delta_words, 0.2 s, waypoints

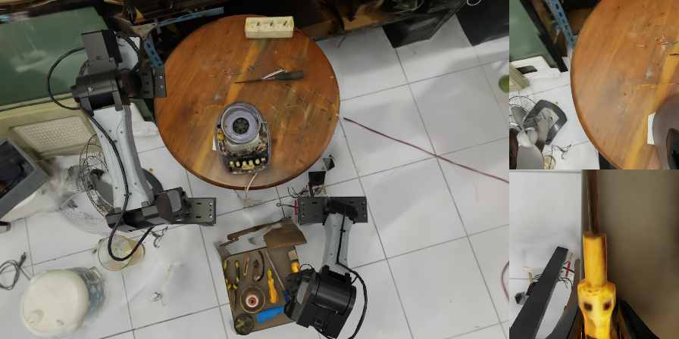R 150 1301 -132, 1 100 3, -95 2 -31, 24. L -273 798 371, 0 88 48, 100 0 1, 98. Camera 1104, 0 98 19, 100 0 0

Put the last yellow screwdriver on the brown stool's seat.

R left 2 down 1 near 5 tipnear 1 cw 1 tipleft 1 close 18 L right 0 tipaway 0 close 1
